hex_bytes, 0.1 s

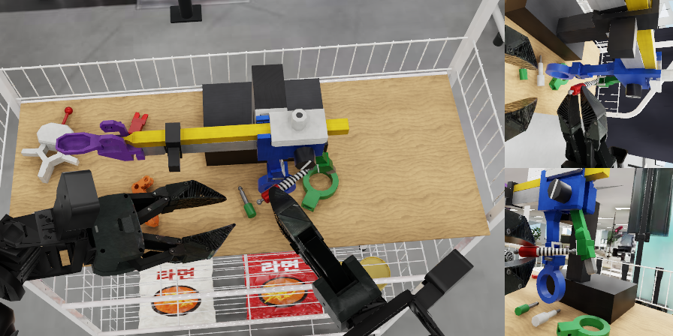R 30 661 272, -55 5 83, 14 99 3, 13. L -38 695 266, 89 34 31, 33 0 -94, 35. Camera 774, 0 90 43, 100 0 0

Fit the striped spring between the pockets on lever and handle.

800800800800800800FFF8008008008008008009D9
